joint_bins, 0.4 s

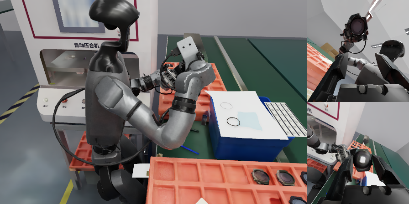R joints -59 -39 0 -25 36 46 60, 264 12 328, 10 98 -18, 91 -2 42, 44. L joints -27 24 9 -3 -90 72 -56, 218 42 271, -5 -76 65, -53 57 62, 62. Camera 33 -637 606, 14 82 -55, 99 -16 0

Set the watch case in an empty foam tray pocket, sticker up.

126 128 129 116 136 153 115 88 141 134 122 113 127 124 128 199
